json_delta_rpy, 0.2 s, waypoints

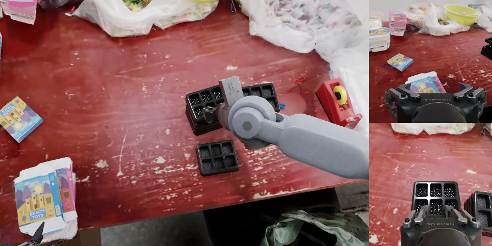R 554 -150 104, 55 10 -83, 17 -99 -1, 35. L 309 333 205, 80 -24 -55, -29 -96 -1, 102. Camera 87 10 1030, 42 -7 -90, -17 -98 0

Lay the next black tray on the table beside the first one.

{"right": {"position": {"x": 2.7, "y": -2.1, "z": 10.1}, "rotation": {"roll": -0.2, "pitch": -0.5, "yaw": -0.2}, "grip": 0.22}}
